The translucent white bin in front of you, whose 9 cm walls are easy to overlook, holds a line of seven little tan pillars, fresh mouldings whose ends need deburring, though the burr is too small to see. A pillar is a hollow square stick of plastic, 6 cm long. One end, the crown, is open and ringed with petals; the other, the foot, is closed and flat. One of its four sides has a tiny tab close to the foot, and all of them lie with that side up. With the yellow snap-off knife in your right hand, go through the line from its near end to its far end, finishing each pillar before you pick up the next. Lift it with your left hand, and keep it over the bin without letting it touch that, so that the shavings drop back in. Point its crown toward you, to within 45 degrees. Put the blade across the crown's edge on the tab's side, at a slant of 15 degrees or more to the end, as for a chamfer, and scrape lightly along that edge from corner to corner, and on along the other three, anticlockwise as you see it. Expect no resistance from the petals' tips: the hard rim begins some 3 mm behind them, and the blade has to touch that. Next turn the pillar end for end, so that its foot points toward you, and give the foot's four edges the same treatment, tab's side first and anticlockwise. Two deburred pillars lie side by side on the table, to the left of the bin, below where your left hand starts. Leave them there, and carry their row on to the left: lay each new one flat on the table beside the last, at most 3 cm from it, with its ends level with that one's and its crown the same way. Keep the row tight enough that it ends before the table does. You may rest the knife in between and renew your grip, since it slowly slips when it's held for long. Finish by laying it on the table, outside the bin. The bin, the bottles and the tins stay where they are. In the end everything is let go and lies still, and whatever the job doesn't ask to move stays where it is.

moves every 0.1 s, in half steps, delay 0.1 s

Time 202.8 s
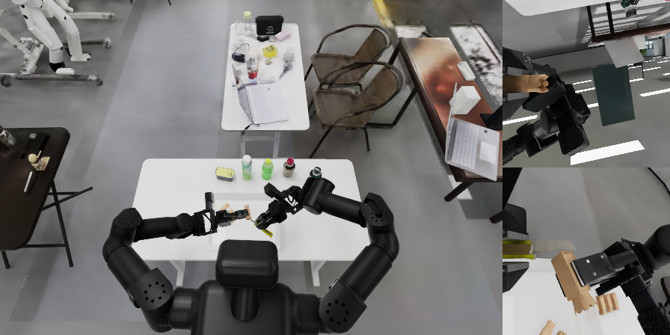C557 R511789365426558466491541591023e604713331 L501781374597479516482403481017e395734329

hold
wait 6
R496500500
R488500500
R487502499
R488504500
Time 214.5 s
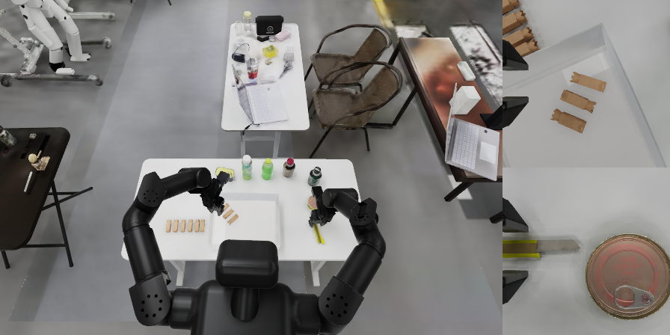C557 R585840386499600500599501515041e599726333 L466815390500600499591500459029e421712348

L542516505501512498500e534520509
L546524505501516498500
L553528502498520499500
L543528503500520500500
L531530503500520500500
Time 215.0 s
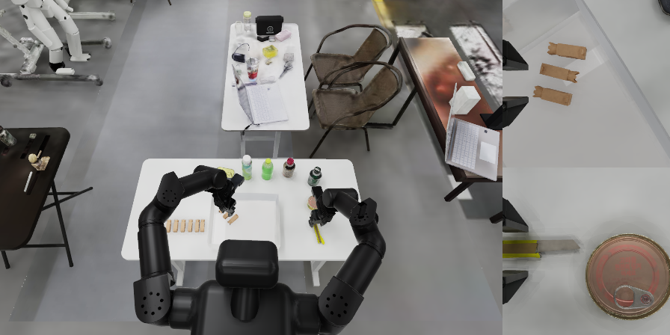C557 R585840386499600500599501515041e599726333 L476821392500600500584500446029e433716350

L524530499500520500500
L514528500500518500500
L511526497500518500500
L506516499500510500500e508522498
L506516499500508500500e504524498
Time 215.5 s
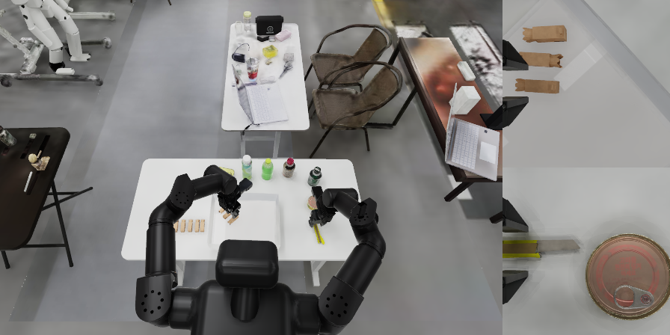C557 R585840386499600500599501515041e599726333 L480827392500600500574500433029e440720351

L507516500498508499500
L507512497498508499500
L504512498
L501516498
L501512498
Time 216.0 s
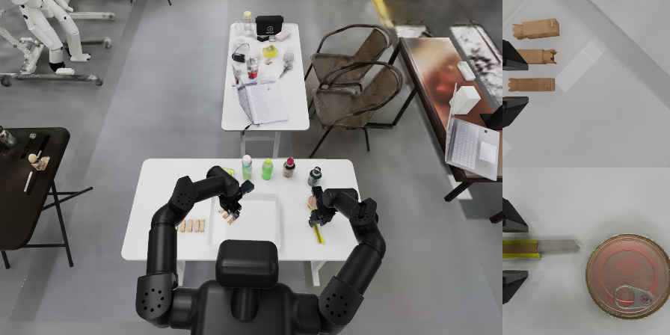C557 R585840386499600500599501515041e599726333 L481830392501600500571500430029e441723350

L501510498
L500512500e498520496
L501510498e498520496
L505504496
hold
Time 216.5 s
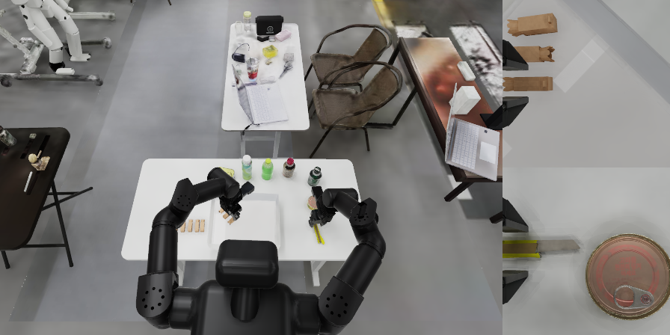C557 R585840386499600500599501515041e598726333 L481832392501600500571499430029e441726350

hold
hold
R500506500 L497516498
R499512502 L495530497
R498516499 L497536493
R499516497 L500534496
